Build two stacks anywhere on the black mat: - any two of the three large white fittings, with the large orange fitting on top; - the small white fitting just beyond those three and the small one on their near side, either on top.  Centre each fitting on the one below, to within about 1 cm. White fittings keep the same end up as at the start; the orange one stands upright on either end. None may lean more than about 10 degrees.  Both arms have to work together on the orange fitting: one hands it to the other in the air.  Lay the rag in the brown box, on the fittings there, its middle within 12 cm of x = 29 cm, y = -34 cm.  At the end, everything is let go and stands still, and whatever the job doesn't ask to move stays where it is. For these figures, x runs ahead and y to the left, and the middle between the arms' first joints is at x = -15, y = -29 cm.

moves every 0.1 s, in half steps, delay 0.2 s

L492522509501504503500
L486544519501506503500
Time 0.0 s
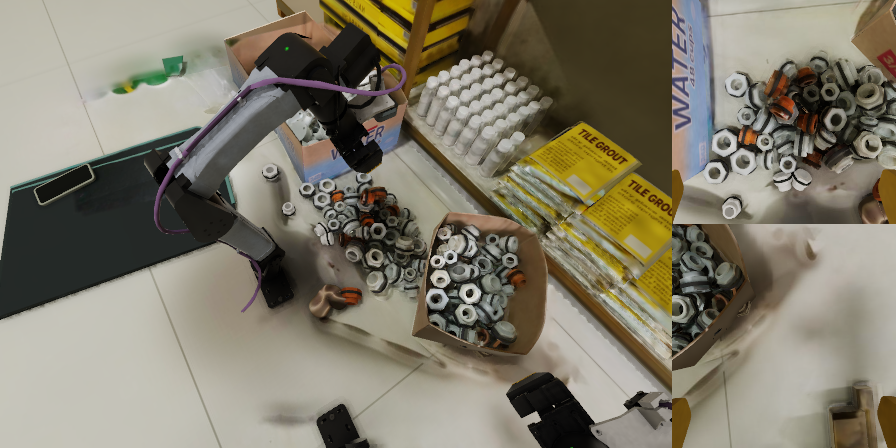C562 R576619236545587521546498411093 L511619358542588522546500411093

L482554522504520509500
L483540523510534511500
L490526520512548510500
L491530518512554515500
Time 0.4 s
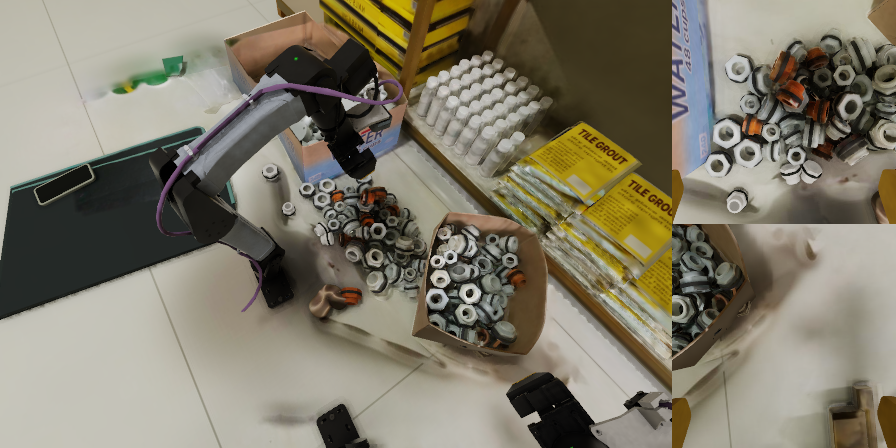C562 R576619236545587521546498411093 L508628361535592519543502410093

L489540517509554520493
L489548517507556523493
L487550518507556523492
L484548521508554524495
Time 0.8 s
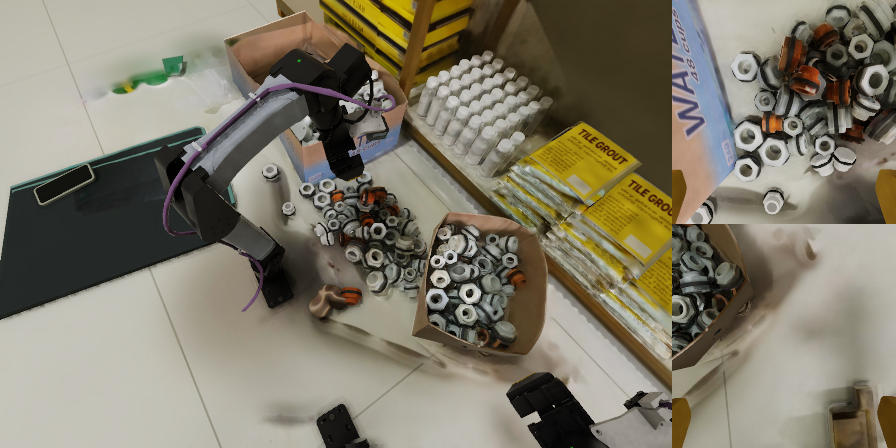C562 R576619236545587521546498411093 L506633364531594517521510403089

L482548522510554525492
L481548523510554525494
L478550524509552527492
L477550526509552527495
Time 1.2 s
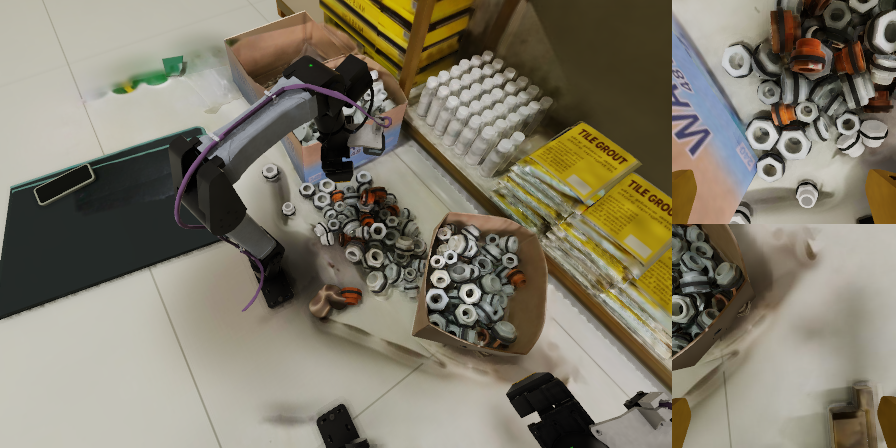C562 R576619236545587521546498411093 L504640367523596512494514401079

L477550526509552527493
L475550525508552529495
L475550525510552530492
L474550526510552530494
